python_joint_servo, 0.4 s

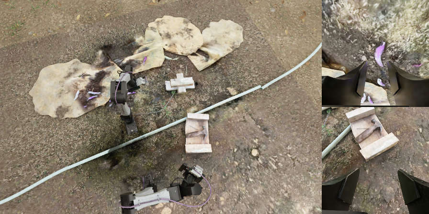R joints -9 61 50 -24 -43 -25, 310 -212 376, 69 58 -43, 64 -77 -1, 86. L joints 69 97 53 -43 11 72, 100 529 187, 20 0 -98, -7 -100 -1, 46. Camera 121 -145 1512, 11 31 -94, 94 -34 0
right.servo_j([-0.154, 1.072, 0.879, -0.427, -0.749, -0.436])
right.gripper.move(0.086)
left.servo_j([1.201, 1.687, 0.932, -0.742, 0.192, 1.261])
left.gripper.move(0.046)

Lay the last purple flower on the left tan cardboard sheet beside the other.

right.gripper.move(0.087)
left.servo_j([1.205, 1.678, 0.936, -0.774, 0.199, 1.268])
